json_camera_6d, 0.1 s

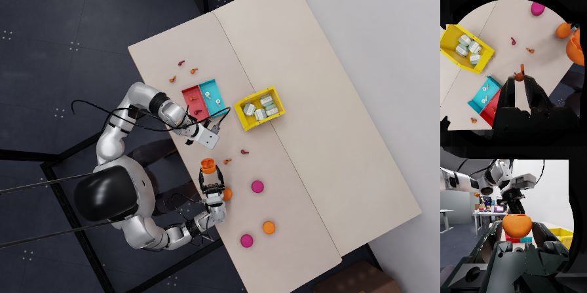R -38 78 914, -19 -97 -18, 98 -19 -1, 49. L -36 -31 928, 48 20 85, -50 86 8, 16. Camera 1077, 0 -8 -100
{"right": {"position": [-0.038, 0.078, 0.914], "rotation": [0.022, 0.177, -0.984, 0.982, -0.188, -0.012], "gripper": 0.049}, "left": {"position": [-0.036, -0.031, 0.928], "rotation": [0.720, 0.460, -0.519, -0.496, 0.865, 0.078], "gripper": 0.016}}

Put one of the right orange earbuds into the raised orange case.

{"right": {"position": [-0.041, 0.071, 0.920], "rotation": [0.026, 0.176, -0.984, 0.979, -0.203, -0.011], "gripper": 0.006}, "left": {"position": [-0.060, -0.029, 0.909], "rotation": [0.686, 0.600, -0.411, -0.633, 0.771, 0.068], "gripper": 0.010}}
